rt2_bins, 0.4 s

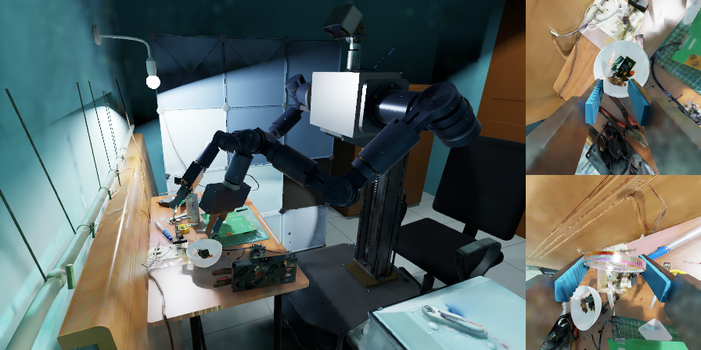R 652 -59 141, 64 37 -68, -9 -84 -54, 58. L 554 132 130, 37 -11 -92, -78 -57 -25, 30. Camera 678 926 599, -32 -88 -34, -94 34 0

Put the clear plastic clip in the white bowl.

0 128 128 128 128 128 128 208 85 152 168 105 149 156 173
